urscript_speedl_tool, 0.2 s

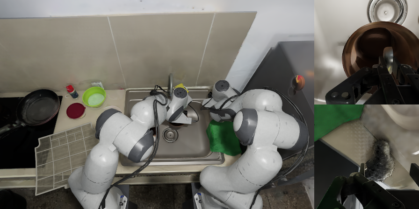R 396 1111 651, 22 94 26, -76 0 65, 76. L 118 1146 570, 2 99 11, -99 0 11, 16. Camera 1208, -1 87 50, 100 1 0

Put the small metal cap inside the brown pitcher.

speedl(in_tool([0.001, -0.002, 0.000, 0.00, 0.00, 0.00]), a=5) # right
rq_move(32) # right
speedl(in_tool([-0.001, 0.001, 0.108, 0.00, 0.00, 0.00]), a=5) # left
rq_move(255) # left
